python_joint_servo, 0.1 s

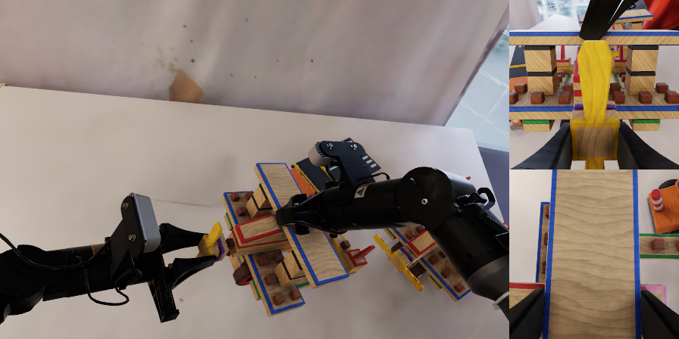R joints 26 80 -68 33 56 -12, 280 -71 265, 27 58 -77, 45 -78 -43, 63. L joints -28 53 -33 -70 31 82, 199 67 265, 46 -78 -43, -87 -50 -3, 31. Camera 2 -36 733, 60 8 -79, 13 -99 0
right.servo_j([0.447, 1.395, -1.193, 0.567, 0.982, -0.203])
right.gripper.move(0.063)
left.servo_j([-0.493, 0.920, -0.570, -1.216, 0.539, 1.428])
left.gripper.move(0.031)

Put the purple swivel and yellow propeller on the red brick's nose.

right.gripper.move(0.023)
left.servo_j([-0.475, 0.931, -0.578, -1.220, 0.557, 1.435])
left.gripper.move(0.000)
